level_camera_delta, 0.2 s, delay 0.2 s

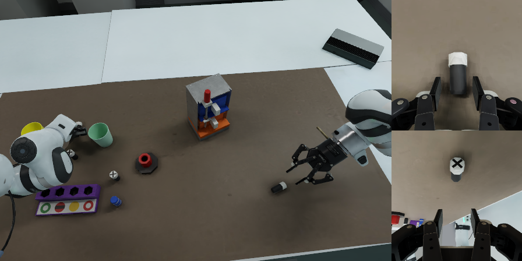R 324 704 240, -68 65 -35, 47 1 -88, 44. L -506 792 470, -12 77 63, 98 1 18, 44. Camera 810, 0 86 51, 100 0 0

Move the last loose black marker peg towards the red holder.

R494553496491508515501 L503458482496497497499
